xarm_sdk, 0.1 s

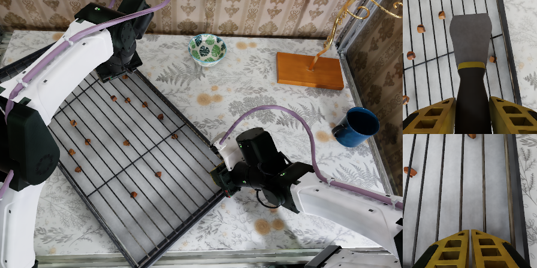R 249 -100 47, 36 51 -78, 65 -74 -18, 0. L 485 159 146, 40 29 -87, 55 -83 -2, 30. Camera -11 -5 727, 47 -8 -88, -3 -100 7
right.set_servo_cartesian([249.0, -99.7, 46.9, -167.2, -36.6, 33.9])
right.set_gripper_position(0)
left.set_servo_cartesian([485.0, 159.4, 145.6, -178.4, -29.8, 32.7])
left.set_gripper_position(278)

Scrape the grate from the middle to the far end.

right.set_servo_cartesian([240.5, -108.0, 33.4, -167.7, -32.7, 33.8])
left.set_servo_cartesian([448.2, 138.6, 172.4, -181.7, -30.3, 35.9])
left.set_gripper_position(0)
